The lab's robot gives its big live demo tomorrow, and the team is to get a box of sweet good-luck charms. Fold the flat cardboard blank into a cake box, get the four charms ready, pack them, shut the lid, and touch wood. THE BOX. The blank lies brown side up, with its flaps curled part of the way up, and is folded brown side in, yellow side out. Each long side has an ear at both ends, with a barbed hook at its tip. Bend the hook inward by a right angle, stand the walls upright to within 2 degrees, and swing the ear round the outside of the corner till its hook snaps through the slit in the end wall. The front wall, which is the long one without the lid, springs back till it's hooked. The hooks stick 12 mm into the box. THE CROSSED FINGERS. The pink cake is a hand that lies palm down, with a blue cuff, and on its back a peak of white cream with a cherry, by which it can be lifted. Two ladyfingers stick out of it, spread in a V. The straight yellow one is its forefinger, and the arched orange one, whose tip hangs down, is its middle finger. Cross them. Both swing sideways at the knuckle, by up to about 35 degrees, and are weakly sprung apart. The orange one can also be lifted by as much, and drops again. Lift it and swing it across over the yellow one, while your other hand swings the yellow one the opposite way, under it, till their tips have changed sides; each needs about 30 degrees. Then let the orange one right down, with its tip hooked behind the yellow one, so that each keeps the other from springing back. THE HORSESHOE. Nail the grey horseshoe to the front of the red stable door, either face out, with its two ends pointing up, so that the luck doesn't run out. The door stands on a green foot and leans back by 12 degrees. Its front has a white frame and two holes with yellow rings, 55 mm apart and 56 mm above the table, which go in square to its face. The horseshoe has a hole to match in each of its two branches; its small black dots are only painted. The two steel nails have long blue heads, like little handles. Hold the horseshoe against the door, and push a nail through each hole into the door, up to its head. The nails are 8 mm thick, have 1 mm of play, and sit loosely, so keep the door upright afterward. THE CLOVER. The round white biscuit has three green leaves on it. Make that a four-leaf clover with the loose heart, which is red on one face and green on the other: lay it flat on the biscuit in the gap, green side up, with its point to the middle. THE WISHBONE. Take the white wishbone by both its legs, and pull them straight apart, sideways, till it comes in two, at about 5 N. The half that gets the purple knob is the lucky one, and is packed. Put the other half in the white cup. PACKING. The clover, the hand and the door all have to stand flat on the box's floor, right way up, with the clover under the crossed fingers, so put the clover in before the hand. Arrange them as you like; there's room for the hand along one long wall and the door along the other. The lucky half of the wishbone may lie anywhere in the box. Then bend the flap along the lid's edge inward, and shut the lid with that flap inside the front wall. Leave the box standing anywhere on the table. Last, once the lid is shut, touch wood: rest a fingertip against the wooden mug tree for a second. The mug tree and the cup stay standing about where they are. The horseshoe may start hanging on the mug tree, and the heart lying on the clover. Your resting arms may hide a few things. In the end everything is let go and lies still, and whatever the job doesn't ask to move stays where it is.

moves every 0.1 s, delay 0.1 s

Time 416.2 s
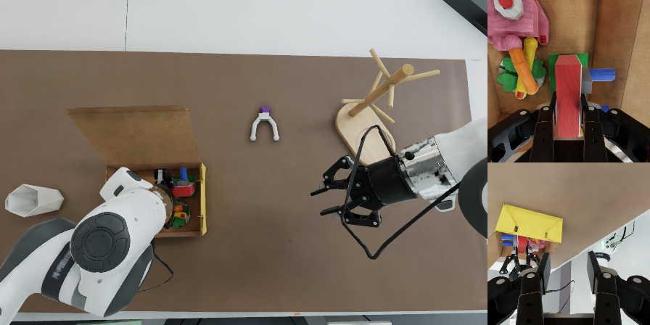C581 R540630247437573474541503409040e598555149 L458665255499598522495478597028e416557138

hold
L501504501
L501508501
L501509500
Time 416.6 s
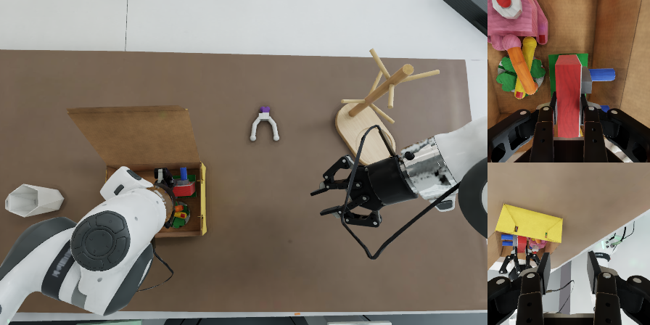C581 R540630247437573474541503409040e598555149 L458665255499597522495478597028e415557139

L500511500
L499511499
L498512499
L498510498
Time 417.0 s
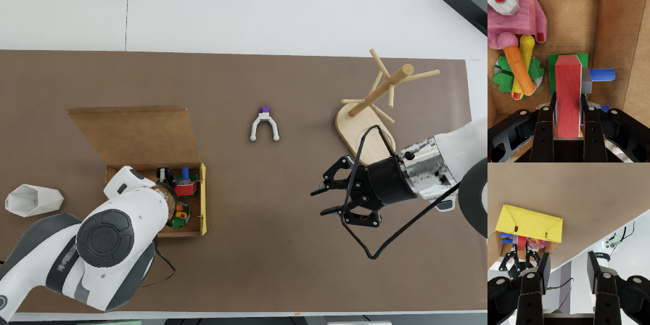C581 R540630247437573474541503409040e598555149 L458667256500598522495478597028e414557141

L498511497
L498512497
L498512497
L498509497
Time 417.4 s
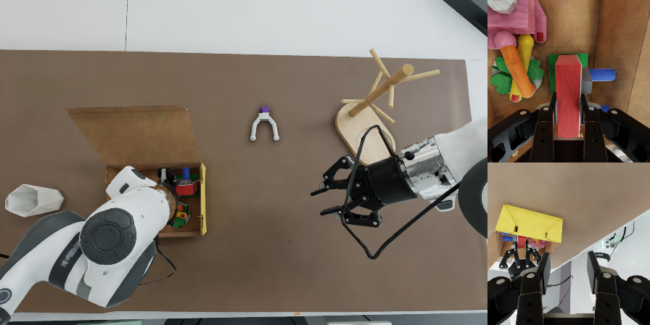C581 R540630247437573474541503409040e598555149 L458669256500598522495478597028e413557143

L498507497
L497505498
L497504498
L497504497
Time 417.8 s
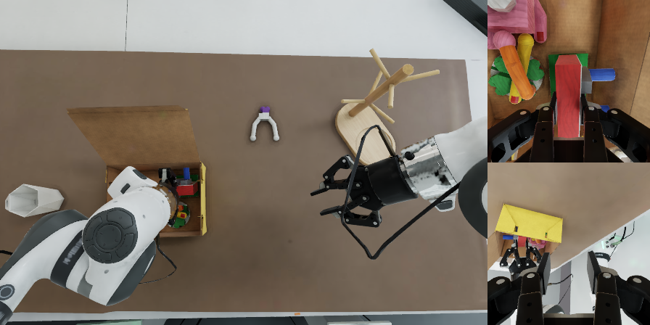C581 R540630247437573474541503409040e598555149 L458671256500598522495478597028e413557144

L498504497
L498504497
L498504497
R498509510504493498500 L498504497
R496518520507487496500 L497504497
R493525529510481494500 L497503498500500501514
R490530538510479493500 L498502498500500500513
R488533544511478493500 L498502499500500500513
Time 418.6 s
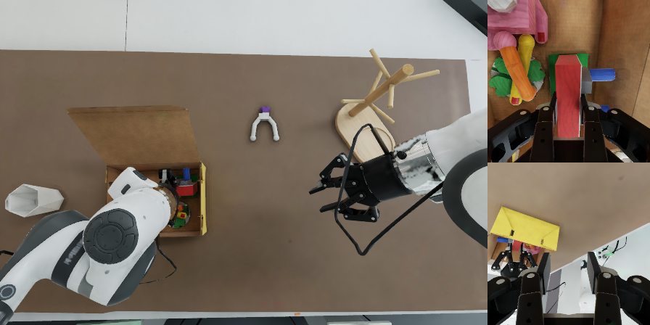C581 R540633249443577473551508415040e597556152 L458671256500598522495478597031e413557144

R487533546511477492500 L498502498500500501507
R488533546511477492500 L496490493
R488531545511477492500 L496477489
R489530544511477493500 L496467486
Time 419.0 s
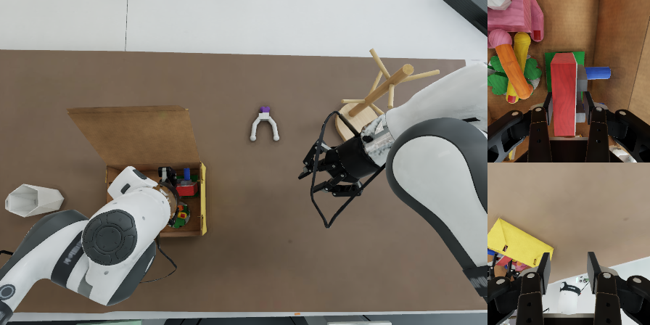C581 R538643259456585472570513430040e593560164 L459670257501597523495477597041e413557144

R489530544511477493500 L496459482
R489530543511478493500 L497458483501504502500
R488530543511478493500 L498461483504507502500
R488531543511478493500 L500467484507513502500
